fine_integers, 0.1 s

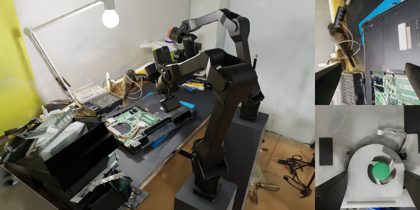R 346 -399 86, -5 -36 -93, -100 7 3, 61. L 311 -1 140, 56 -54 -63, -64 20 -74, 75. Camera -144 737 594, 45 -73 -51, -85 -53 0
34615,-39893,8569,19347,-20637,3344,6147,31148,-122,14014,-13959,22649,-12314,7535

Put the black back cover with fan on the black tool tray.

35333,-39888,7582,19330,-20645,3398,4808,31364,494,13040,-15066,23373,-11181,7600
